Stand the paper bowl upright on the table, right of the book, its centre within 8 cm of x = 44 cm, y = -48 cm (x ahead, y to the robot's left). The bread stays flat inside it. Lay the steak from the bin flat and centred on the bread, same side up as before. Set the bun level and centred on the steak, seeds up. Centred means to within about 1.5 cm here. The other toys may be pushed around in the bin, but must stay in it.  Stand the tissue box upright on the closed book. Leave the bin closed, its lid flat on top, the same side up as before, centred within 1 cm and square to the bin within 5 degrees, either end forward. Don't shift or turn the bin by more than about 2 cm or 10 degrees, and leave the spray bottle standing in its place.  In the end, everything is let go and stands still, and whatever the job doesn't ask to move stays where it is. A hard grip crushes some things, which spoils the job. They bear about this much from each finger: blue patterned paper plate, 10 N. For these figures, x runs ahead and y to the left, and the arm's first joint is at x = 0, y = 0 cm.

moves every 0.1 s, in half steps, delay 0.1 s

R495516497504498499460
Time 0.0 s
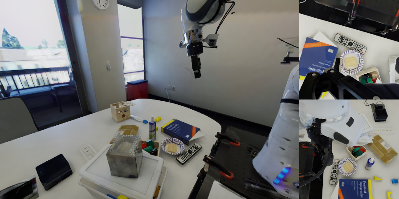C521 R564537403517597480457489410088e625441326

R489534494506498501460
R476574488514494502460
R467606483520492501460
R459638475528488499463
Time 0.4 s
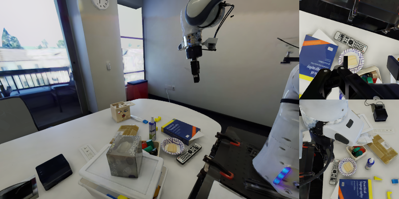C521 R562543402516597483459491409062e624441326

R454656471532488498473
R452666470535486500482
R452668470535486500492
R452668470535486500500
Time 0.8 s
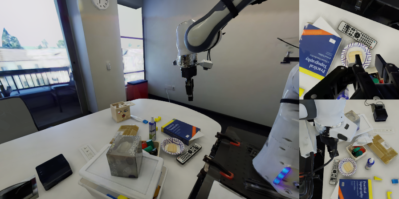C521 R555565398517599499465505406029e619440328

R448668470535486502500
R444670469533486502500
R442672470531488503500
R442676470527488503500
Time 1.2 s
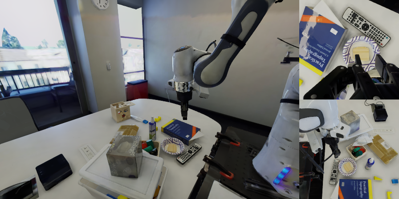C521 R548589393516597520474524407030e605442337

R438676472525490506500
R445636485519494505500e357576588
R439640488521492504500e346592570
R433646489525492504500
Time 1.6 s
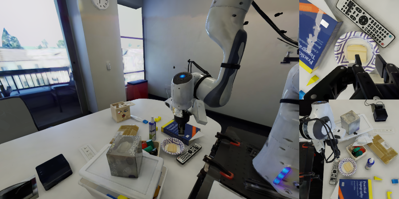C521 R543610388514593533479536409030e585450350

R435642491525492504500
R440638494525492504500
R449610501521494502500
R459586507517494503500
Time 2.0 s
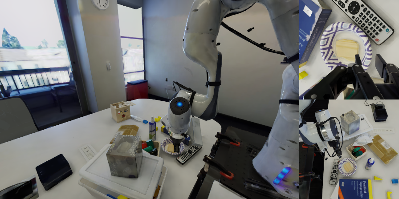C521 R537629384511589543483545412030e566463356

R470552511513496504500
R476526514509498505500
R482508513507500503500
R484498513505500503500
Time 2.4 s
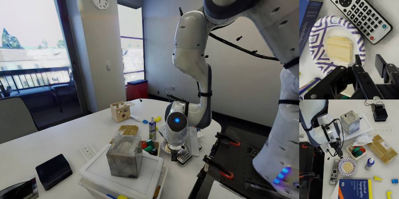C521 R534638384511588547485548414030e557471356

R486496511505500503500
R490496510
R491498508
R494498503
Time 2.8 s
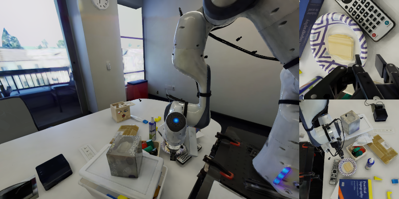C521 R533637385510587548484549414030e557471356

hold
hold
hold
hold
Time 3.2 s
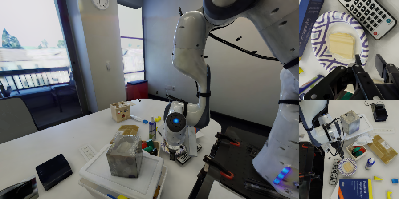C521 R532637385509587549484550415030e557471356

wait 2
R503510506
R506520511
R507532515
R510540521
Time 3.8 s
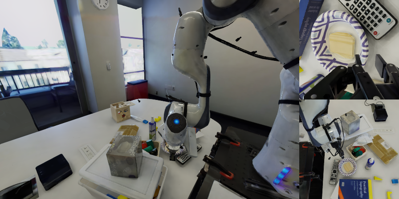C521 R532638386509586550484550415030e557472356

R508544525
R509544527
R506542525
R506538523
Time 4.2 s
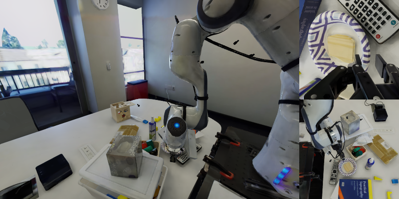C521 R533643388509586550485551415030e554476358

R505528515
R504520511
R503512508
R503506506
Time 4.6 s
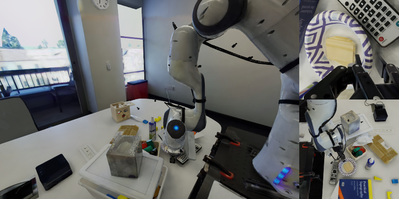C521 R533646390509586550485551415030e553480360

R505504505
R505504503
R505504503
R504504501
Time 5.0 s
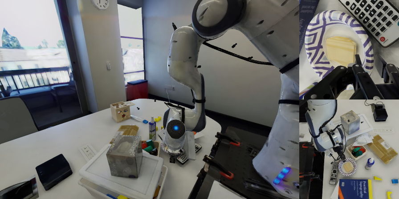C521 R533647391509586550484551415030e553480360

R502504498
hold
hold
hold
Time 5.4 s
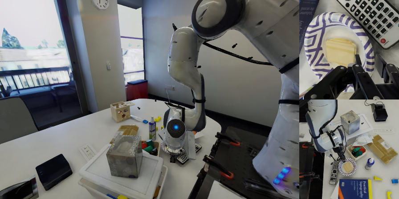C521 R534647391509587549484550415030e553480361

hold
hold
hold
R500498500502498500483
R500498500502498500483
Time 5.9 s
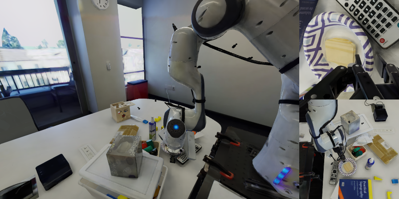C521 R534647390509587549484550415029e553480361

R500498500502498500485
R500498500502500500495
hold
hold
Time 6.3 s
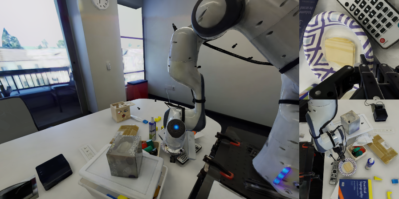C521 R534647390509587549484550415013e553480361

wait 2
R502482500
R504464501
R508432501
R513404502
R516396499
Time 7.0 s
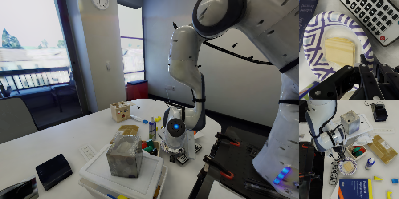C521 R533645391508587549484550415013e554478360

R520400497
R521426494
R521452492
R519470491
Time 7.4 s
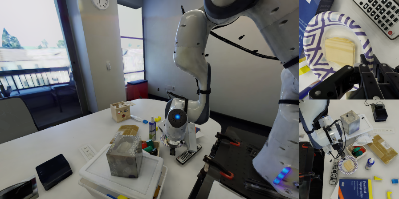C521 R533635391508586550484551415013e559470358

R517480491
R513484494
R511484496
R508484497
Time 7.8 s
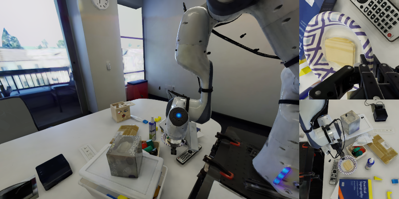C521 R534633391508586550484551415013e560468357

R506486497
R504492497
hold
hold
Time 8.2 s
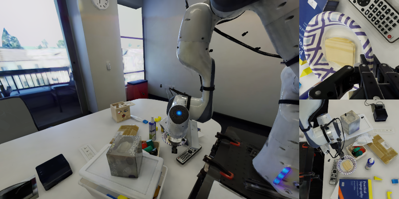C521 R535631390509586550484551415013e562467356

R498504500
R498504500
R498504500
R498504500
R498504500
R498504500
R498504500
R498504500
R498504500
R498504500
R498504500
R498504500
R498504500
R498504500
R507498517500504500500
R516492532500508500500
R538484566500520500500
R557478594498528500500
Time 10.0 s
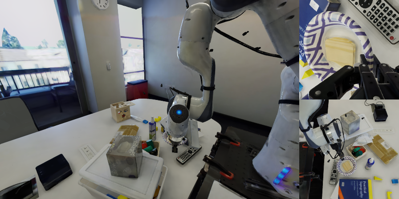C521 R537631392511586550482551416013e562466357

R572478619498534500500
R580478632498538502500
R582482634498540502500
R582488630498540502500
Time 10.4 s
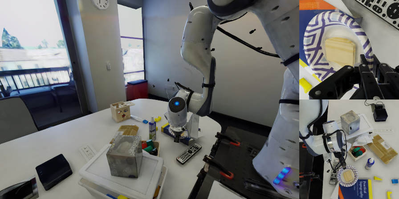C521 R547629410520586547468551420013e566466363

R579492628498538502500
R579500626498538502500
R579506628498538502500
R579510628498538502500
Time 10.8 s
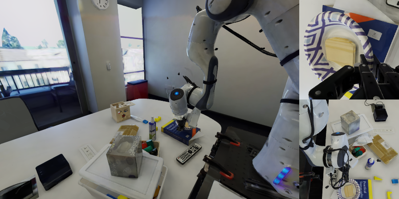C521 R560627430529586543451551429013e572467371

R580512630498538500500
R578512631496538501500
R578512633498538500500
R580512632498538500500
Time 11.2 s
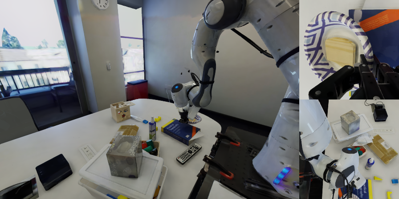C521 R572626450536586535437550441013e578471380

R580512632500538498500
R580514630498540498500
R577522629498540498500
R575532629498540498500
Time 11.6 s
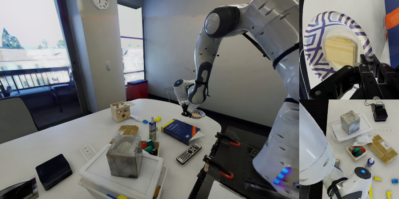C521 R584626470541587527426550455013e584477389

R558564598497530496500
R538596568497520496500
R518606535497512496500
R505602515497506496500
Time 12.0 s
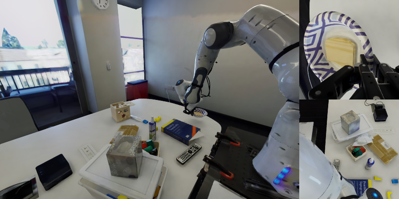C521 R593633484545587521420549465013e588488397

R500580510498506498500
R500560510500506498500
R502534510502506500500
R503518508502506500500
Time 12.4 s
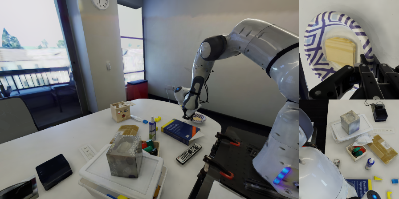C521 R593645485546587520421550464013e587499401

R505506505502508500500
R507502503502508500500
R506502501500508500500
R508502499500506500500
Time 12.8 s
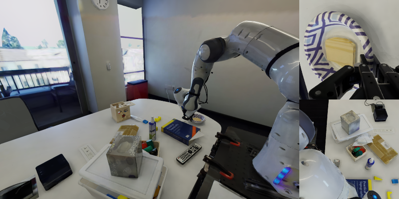C521 R593646486546587520421550465013e587500401

R508502497
R506502497
hold
hold
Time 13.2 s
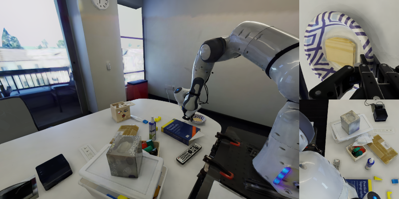C521 R594647485546587519420550467013e588501402

hold
hold
hold
hold
R502500502500500500517
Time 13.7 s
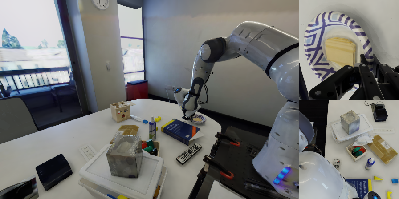C521 R593647485546587519420550467013e588501402

R502500502500500500517
R494484499500500500515
R485470495500500500506
R465436484
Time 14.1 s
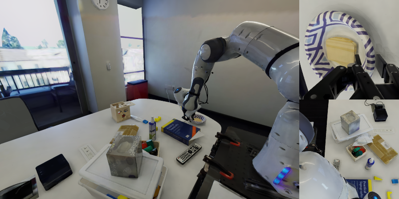C521 R593646486546587519420550467031e588500402

R450402472
R425378442498492500500
R409366408492486503500
R396374368489476506500
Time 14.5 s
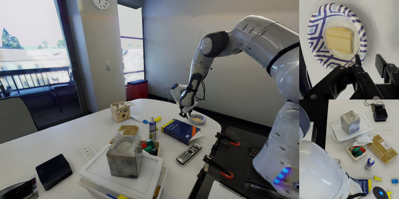C521 R584637485545587520420549466030e587493399

R391386340483470507500
R394396326481466507500
R400402323481462507500
R402404324481462507500
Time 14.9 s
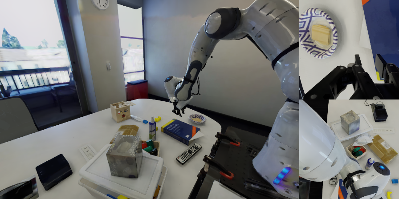C521 R564623468538590521423543453030e584477389

R405406326481462509500
R403406328481462509500
R405408330479462510500e512408394
R404410332479464510500e512416394
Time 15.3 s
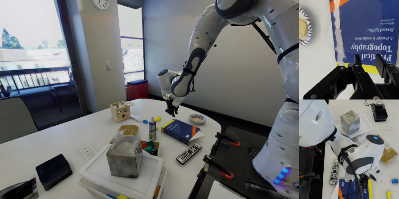C521 R545611447529593521432536436030e585465378

R404410332479464510500
R402412334481464509500
R405412338481462509500
R407414342481462509500
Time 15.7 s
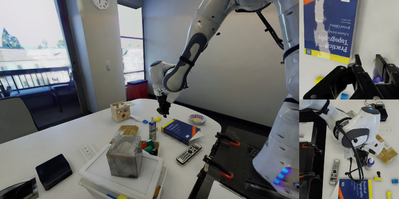C521 R526600424520596517443526422030e585456366

R408416345481462509500
R406418348483464509500
R405422350483464509500
R401434349484464511500
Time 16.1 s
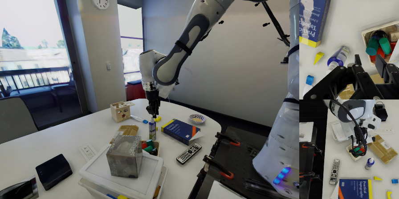C521 R507588402512598513457517411030e585451356

R395442352484462511500
R397462362483464509500
R400478371483466509500
R412496391483472507500
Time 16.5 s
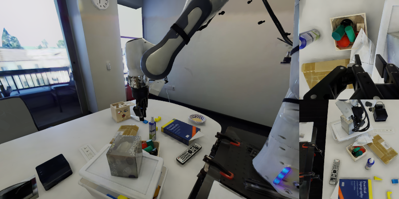C521 R491580380505600508473509404030e584450350

R421512406483476507500
R439520429485480505500
R450522446486484502500
R468518467490490502500e472514503
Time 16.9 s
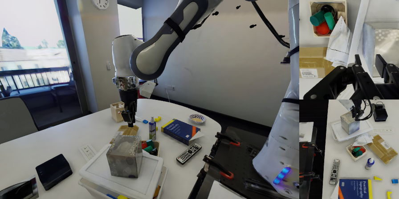C521 R480580367501600504484504401030e580451350

R480512481492494501500e481508497
R490506488494496501500
R494502491494496501500
R495500493494498503500
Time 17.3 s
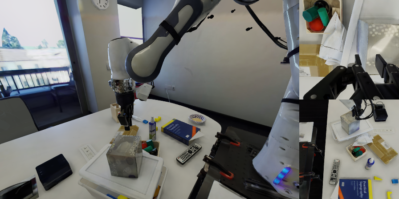C521 R477581364501600502487502401030e577453351

R497500494
R497500494
R497500496
hold
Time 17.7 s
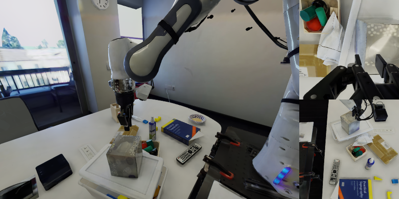C521 R477582364501600500487500401030e577453351

hold
hold
hold
R504500501
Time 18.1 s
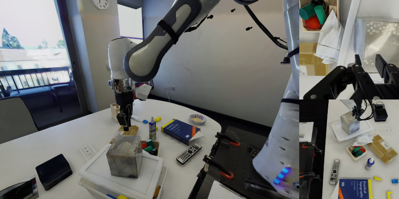C521 R476581364500600500488500401030e577453351

R504500499
R504500499
R504500499
R506500499
R504500499
R504500499
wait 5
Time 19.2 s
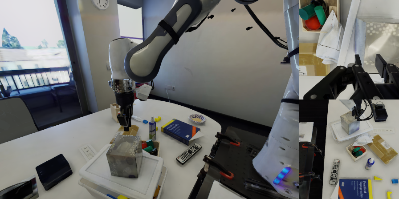C521 R477582364500600500488500401030e577453351

hold
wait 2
R500514500500500498522
R502528498500502498522
R502548498500502500519
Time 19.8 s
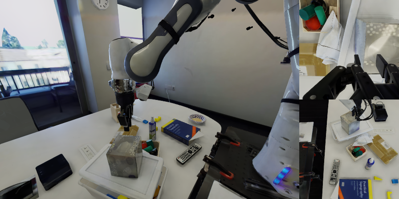C521 R477582363500600500488500401037e577453351

R498566498500504500510
R496576499
R492580499
R488572500
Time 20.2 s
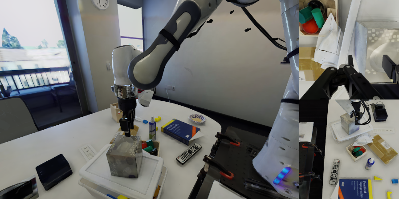C521 R479588363500600499486499401052e575455352

R488564500
R486546502
R486530502
R484518503
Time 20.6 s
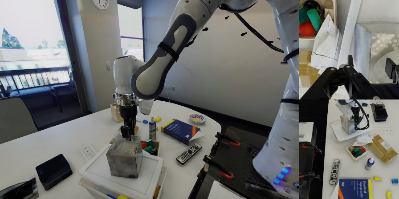C521 R479596363500600498486498401052e572458354

R485512505
R485510505
R485510505
R486510502
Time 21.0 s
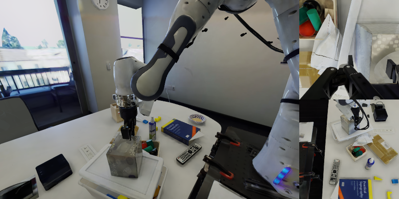C521 R479596363500600499486499401052e571458355

R488510502
R492508501
R496504503
hold
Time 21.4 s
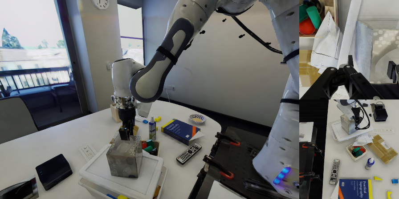C521 R477598363500600500486500401052e570459355

hold
R502496500
R504496499
R504496499
R504496499
R504496499
R504496499
R504496499
R504496499
R504496499
R504496499
R502496500
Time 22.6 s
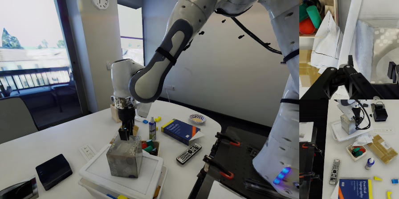C521 R477598363500600500486500401052e569460356

hold
hold
hold
hold
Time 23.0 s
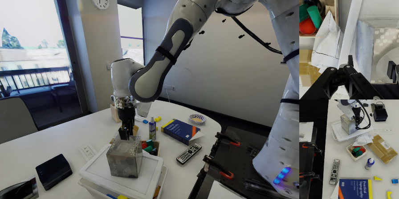C521 R477598363500600500486500401052e570460356

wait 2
R502502498500500500460
R502502498500500500460
R502502500500500500460
R502502500500500500461
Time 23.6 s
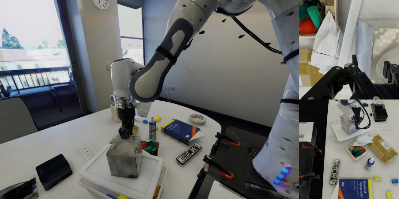C521 R477598363500600500486500401035e570460355

R502502500500500500470
R502502500500500500479
R502502500500500500489
R502502500500500500495
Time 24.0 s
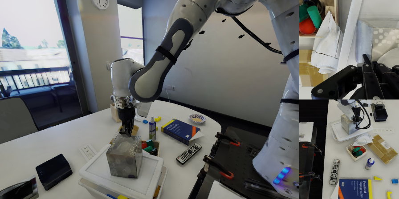C521 R477598363500600500486500401005e570460355

R502484500500500500495
R502468500
R510440510
R518416519
R521416525
